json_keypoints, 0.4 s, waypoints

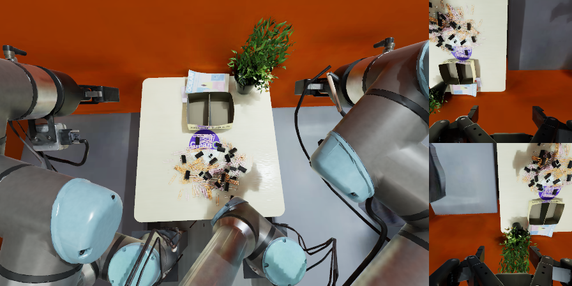R 377 -253 423, 48 -3 -88, 4 100 -1, 75. L 372 244 423, 47 -1 -88, 2 100 0, 88. Camera 109 -3 871, 31 -3 -95, -4 -100 2
{"right": {"points": [319.5, -249.8, 528.1, 374.8, -301.0, 423.3, 378.9, -205.8, 422.3]}, "left": {"points": [315.9, 245.3, 528.7, 373.4, 297.7, 422.7, 371.5, 190.2, 423.1]}}

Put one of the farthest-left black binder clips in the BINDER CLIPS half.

{"right": {"points": [323.7, -122.1, 406.8, 346.3, -162.5, 291.4, 377.4, -105.7, 295.8]}}
